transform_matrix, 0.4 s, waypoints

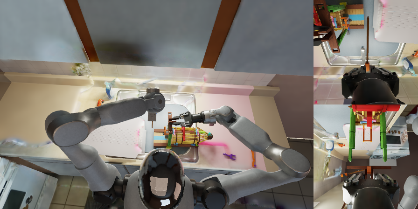R 368 -47 293, -7 96 -28, -100 -7 0, 24. L 465 59 314, 49 3 -87, -2 100 2, 13. Camera -95 11 1228, 52 3 -85, 6 -100 1
right matrix: 0.020 -0.997 -0.070 0.368 -0.279 -0.073 0.958 -0.047 -0.960 0.000 -0.280 0.293; gripper: 0.024
left matrix: -0.873 -0.024 0.488 0.465 -0.012 1.000 0.027 0.059 -0.488 0.018 -0.872 0.314; gripper: 0.013

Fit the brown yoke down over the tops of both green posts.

right matrix: 0.014 -0.999 -0.053 0.373 -0.288 -0.055 0.956 -0.053 -0.957 0.002 -0.289 0.290; gripper: 0.000
left matrix: -0.884 -0.014 0.468 0.459 0.006 0.999 0.041 0.059 -0.468 0.039 -0.883 0.307; gripper: 0.000
